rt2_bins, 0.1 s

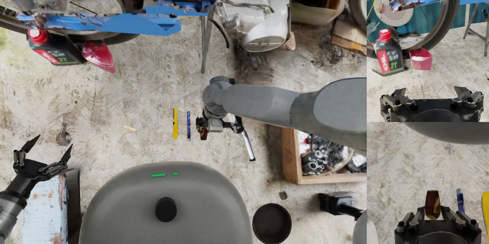R 326 -151 19, -31 1 -95, 2 100 0, 32. L 298 328 240, 77 -24 -59, -29 -96 2, 97. Camera 305 0 894, 7 -8 -99, -1 -100 7

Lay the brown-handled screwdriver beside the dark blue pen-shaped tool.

0 128 128 128 128 128 128 102 128 128 128 128 128 128 0
